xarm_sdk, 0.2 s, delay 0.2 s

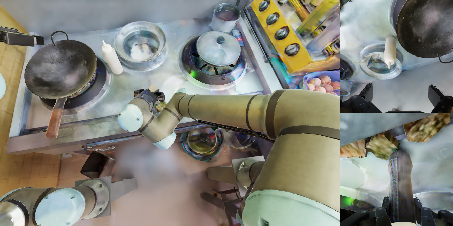R 438 43 123, 68 -21 -70, 29 96 0, 41. L 498 380 427, 60 -30 -74, 45 89 0, 88. Camera 74 12 774, 35 -5 -94, -13 -99 0
right.set_servo_cartesian([438.3, 43.4, 122.6, -179.7, 45.4, 163.1])
right.set_gripper_position(397)
left.set_servo_cartesian([498.3, 380.1, 426.9, 180.0, 42.1, 153.0])
left.set_gripper_position(850)

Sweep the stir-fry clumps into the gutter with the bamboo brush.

right.set_servo_cartesian([424.6, 41.3, 125.5, -179.6, 45.3, 163.1])
right.set_gripper_position(9)
left.set_servo_cartesian([498.3, 380.2, 427.0, 180.0, 42.1, 153.0])
